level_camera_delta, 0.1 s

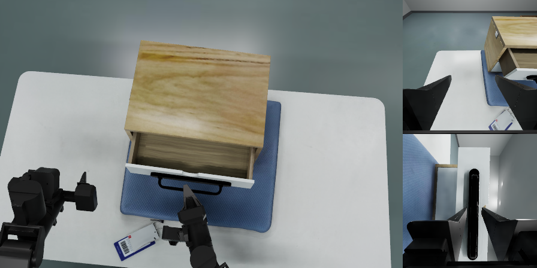R -36 1036 167, -25 4 97, -4 -100 3, 30. L -319 959 192, 8 64 76, 99 0 -10, 86. Camera 1234, 0 96 29, 100 0 0

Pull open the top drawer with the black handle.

R504501487500499501521 L500500500
